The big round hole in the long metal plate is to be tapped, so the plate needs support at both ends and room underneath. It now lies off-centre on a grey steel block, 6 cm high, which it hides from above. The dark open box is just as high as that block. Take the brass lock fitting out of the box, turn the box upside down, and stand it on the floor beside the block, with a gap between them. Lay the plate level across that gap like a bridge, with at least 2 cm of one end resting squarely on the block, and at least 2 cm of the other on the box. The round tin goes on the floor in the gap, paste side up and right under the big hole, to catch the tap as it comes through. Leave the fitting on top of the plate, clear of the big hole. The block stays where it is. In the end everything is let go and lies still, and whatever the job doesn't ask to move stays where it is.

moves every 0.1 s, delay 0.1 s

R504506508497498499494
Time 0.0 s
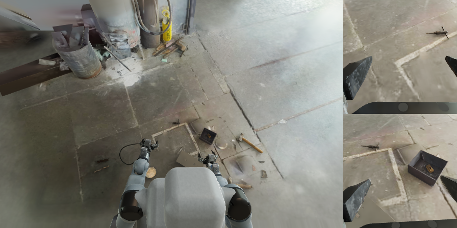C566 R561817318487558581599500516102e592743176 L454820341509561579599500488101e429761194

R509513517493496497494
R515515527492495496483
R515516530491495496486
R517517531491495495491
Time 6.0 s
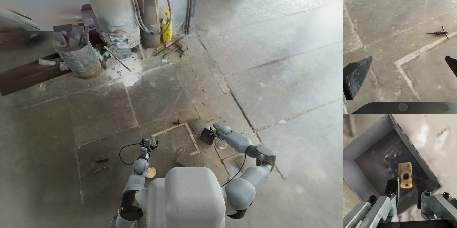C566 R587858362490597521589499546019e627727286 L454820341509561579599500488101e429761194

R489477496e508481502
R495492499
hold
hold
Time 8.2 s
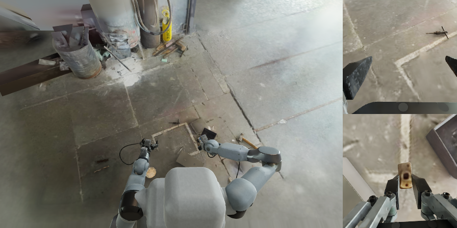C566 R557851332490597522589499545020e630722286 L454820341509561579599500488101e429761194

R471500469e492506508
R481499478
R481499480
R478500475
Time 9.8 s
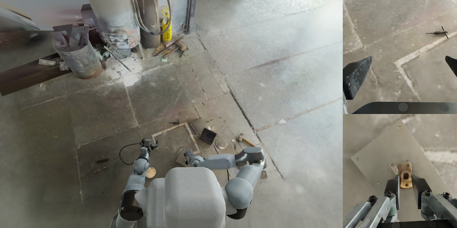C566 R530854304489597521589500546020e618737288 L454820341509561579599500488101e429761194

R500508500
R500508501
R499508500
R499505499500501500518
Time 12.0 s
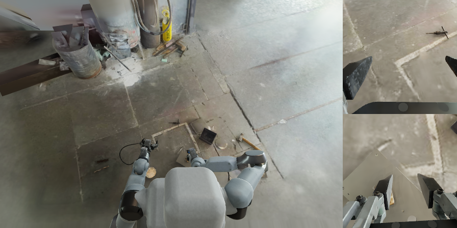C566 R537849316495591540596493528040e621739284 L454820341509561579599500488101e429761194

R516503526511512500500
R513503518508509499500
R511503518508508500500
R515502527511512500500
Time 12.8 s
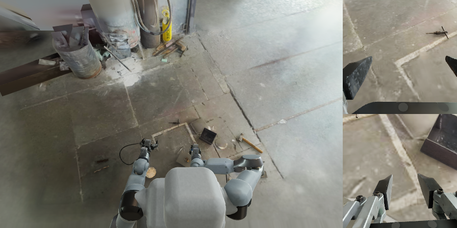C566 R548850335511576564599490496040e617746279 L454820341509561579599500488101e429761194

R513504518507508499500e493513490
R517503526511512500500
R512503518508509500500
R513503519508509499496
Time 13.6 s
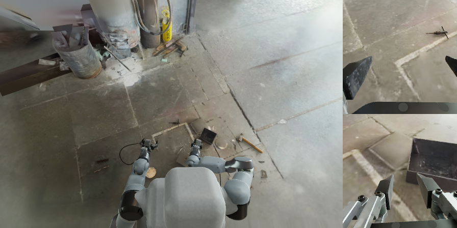C566 R557851352529559576595493469038e607756276 L454820341509561579599500488101e429761194

R514504518508510500500
R509502511505505500500
R508501509503504499500
R507500510504504500500e491511488
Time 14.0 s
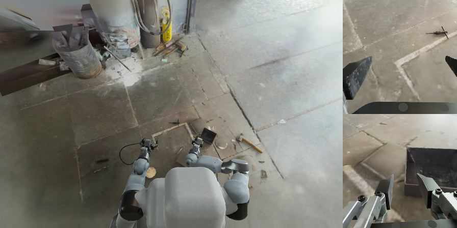C566 R561852357536553577591496459038e602761273 L454820341509561579599500488101e429761194

R505500510505504500500e490513485
R508504505503505500500
R506502505502504500500
R505500508503503500500
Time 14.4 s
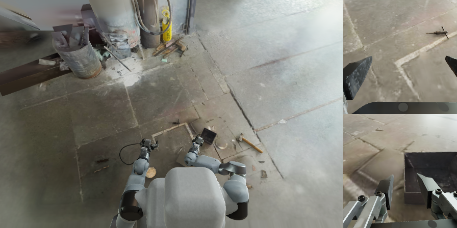C566 R563853360541549577589499454038e598764270 L454820341509561579599500488101e429761194

R504499508503503500500e491509488
R504500508503503499500e490510485
R505503502
R503502500
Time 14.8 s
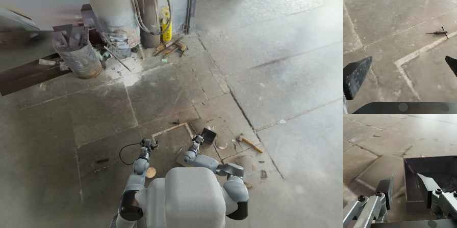C566 R564853363544546578587500451038e595767267 L454820341509561579599500488101e429761194

hold
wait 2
R502506503
R504512506
R507516507
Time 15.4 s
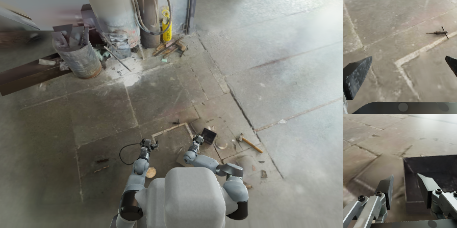C566 R565855364543545578587500451038e593768267 L454820341509561579599500488101e429761194

R507517508e488507492
R506513507e488507491
R506512502
R504508502
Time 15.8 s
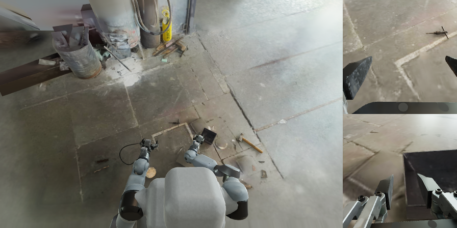C566 R567860367544545578587500451038e589769265 L454820341509561579599500488101e429761194

R502504502
R501502501500500500464
R500500501500500501464e499502496
R499500501500500501476
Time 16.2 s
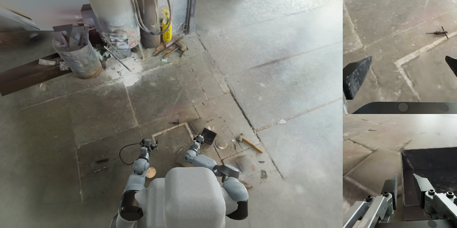C566 R568861368543545578587500451006e588770265 L454820341509561579599500488101e429761194

R500500499500500500495
hold
hold
hold
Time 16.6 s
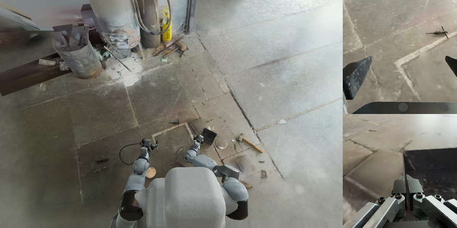C566 R568861367543545578587500451004e589770264 L454820341509561579599500488101e429761194

R500496500
R500491500
R497482500500498500498
R494475502500495500498
R487475503501488501498
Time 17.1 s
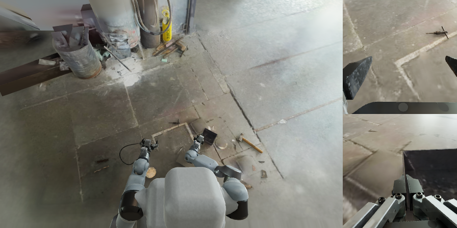C566 R568857366542546578588499453004e594768263 L454820341509561579599500488101e429761194

R483478502502484501498e530491487
R483480500501482500498e529489486
R484482499500483501498
R486481502501485501498
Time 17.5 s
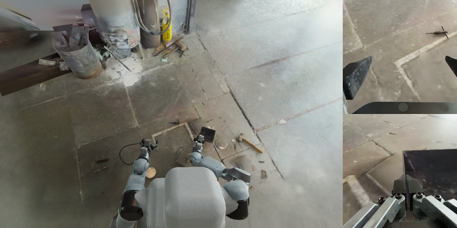C566 R562850366522547586597500476004e605764259 L454820341509561579599500488101e429761194

R486482501502487500498
R490487502502492500498
R496492504
R498494505
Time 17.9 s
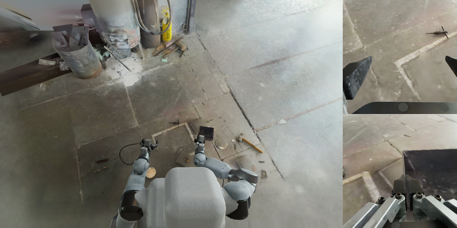C566 R558847365512546588599500487004e612760258 L454820341509561579599500488101e429761194

R499495505
R499495505
R499495505
R499496503
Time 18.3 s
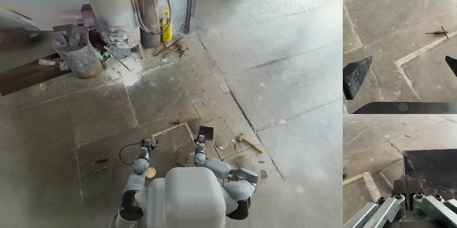C566 R558846366511546588599500487004e612760258 L454820341509561579599500488101e429761194

R499497502
R500498501
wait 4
R497500500500498498498 L500502497500502500500
R494499500501496495498 L500503494499503500500
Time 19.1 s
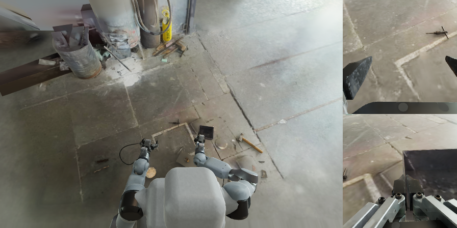C566 R558845366511545589599499489004e612760259 L455820341510561579599500487101e427760194

R489499498502492490498 L498509486498507501500
R486501497503489487498 L498512481498511502500
R484502496503487486498 L495517475497513503500e462476495
R484501496502487485498 L495518471497515503500e460473497
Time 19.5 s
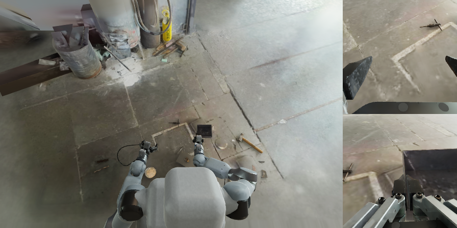C566 R552844366504540592598483503004e611760261 L454824335520563575596501473101e418755192

R485500497503488485498 L496520469497516503500
R485499498503488486498 L495520469497515503500
R486501497503488485498 L494520470497515503500
R484500497503487485498 L495519470497515503500
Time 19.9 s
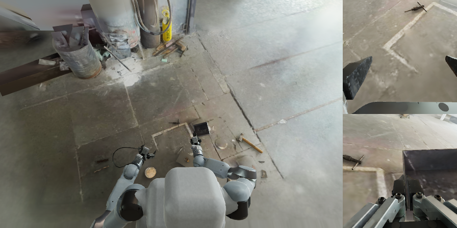C566 R544843365495536593590462520004e611759264 L454831323535566567587503452101e405745193

R485501497503487485498 L494519470496515503500
R484500497503487485498e500498504 L496519469496516503500
R486500498503488485498e501498503 L495520470497516503500
R487500498503488486498 L496520469497516503500
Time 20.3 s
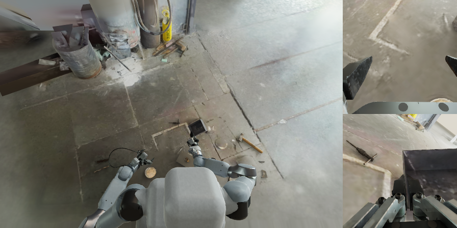C566 R537843364484534593575442534004e611757267 L452837311546569555574504433101e396737196

R486500498504487486498 L495520469497515503500
R485499498504487485498 L496519469497515503500
R485500497503488485498 L496519469496516503500
R485499498503488486498 L496518471497516503500
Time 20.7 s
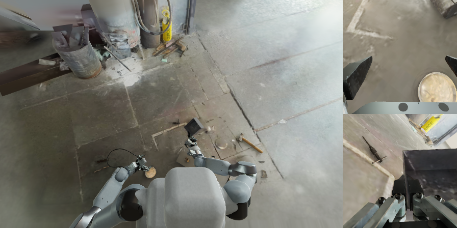C566 R531843363474534590553427543004e612755271 L451845298555574540556503417101e390733201

R483498498504487486498 L495518473497515503500
R484498498504487485498 L496519471497515502500
R484498498504487486498 L496517473497516502500
R484497498504488486498 L495517473497515503500
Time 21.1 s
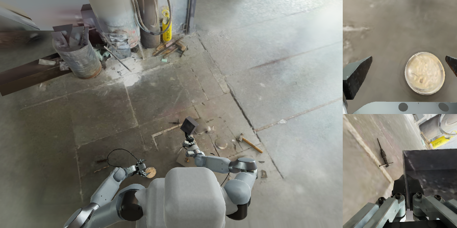C566 R523842362464536586528416546004e612752277 L450852287560577524535502407101e387732206

R484498498505488486498 L496514479498512503500
R483498498505488487498 L497512481498510502500
R483499498506488487498e496495511 L498507488499507501500
R483498498507488487498e496496511 L498505493499504501500
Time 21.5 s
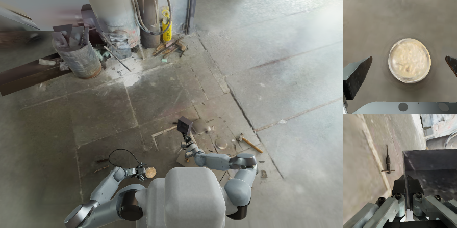C566 R517841361456538582501409542004e611748283 L449856279560579513521500402101e386732209

R484499498507489487498 L499502497
R484499499508489487498
R484499499508488487498
R485500499509488487498
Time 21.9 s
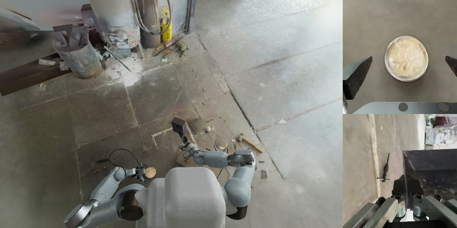C566 R510841360450538577477408531004e609746288 L449857279560579512520500402101e386732209

R485500500510489488498
R484501499510489488498e490499509
R485501499510489489498e491500507
R486501500511490489498
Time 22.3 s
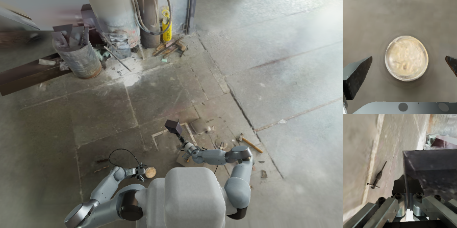C566 R503841359443537573458410512004e604745294 L449857279560579512520500402101e385732210

R486501501512489489498
R485501500512489490498
R486502500513489490498e489503504
R486502500513489490498e491505502
